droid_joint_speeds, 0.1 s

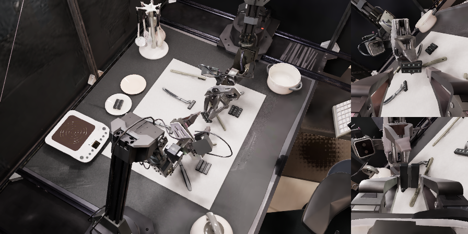R joints 15 24 51 23 -69 40, -43 -7 80, 11 98 -14, 69 -17 -70, 27. L joints -5 23 56 2 -71 44, -37 25 88, -9 -98 -15, -67 17 -73, 55. Camera -244 589 989, 27 -49 -83, -88 -48 0

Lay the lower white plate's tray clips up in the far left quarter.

[0.01, 0.01, -0.01, 0.02, -0.02, 0.01, 1.00, 0.00, 0.08, -0.11, -0.01, 0.01, -0.03, 0.00]
